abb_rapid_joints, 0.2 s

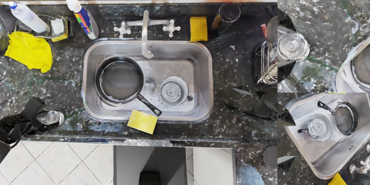R joints -106 -108 99 -133 -57 44 46, 370 -313 282, 35 54 -76, 84 -54 1, 67. L joints -54 109 -52 -136 70 67 -27, 279 420 212, 15 -12 -98, -65 -76 -1, 64. Camera 291 -3 1017, 13 6 -99, 0 -100 -6
T_ROB_R: MoveAbsJ [-106.4,-108.0,98.8,-133.4,-56.6,44.0,45.6], vmax, fine, tool0;
T_ROB_R: g_MoveTo 67.0;
T_ROB_L: MoveAbsJ [-53.8,108.5,-52.3,-135.8,69.7,67.4,-26.7], vmax, fine, tool0;
T_ROB_L: g_MoveTo 64.3;

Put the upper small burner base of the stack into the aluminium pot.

T_ROB_R: g_MoveTo 67.9;
T_ROB_L: MoveAbsJ [-53.6,108.9,-52.6,-135.7,69.4,66.5,-27.2], vmax, fine, tool0;
T_ROB_L: g_MoveTo 23.6;
